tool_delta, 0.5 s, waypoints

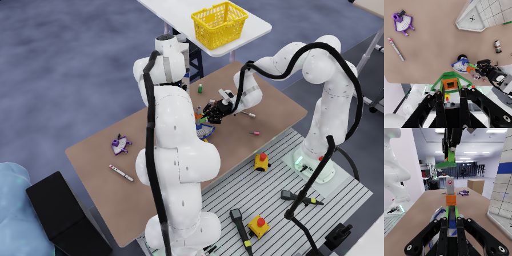R 43 1054 908, -89 0 -46, -46 -2 89, 18. L -67 902 845, 10 99 -7, 63 0 78, 39. Camera 1171, 0 78 63, 100 0 0

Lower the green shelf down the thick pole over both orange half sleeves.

R500500500500500500482 L458583493505498532461
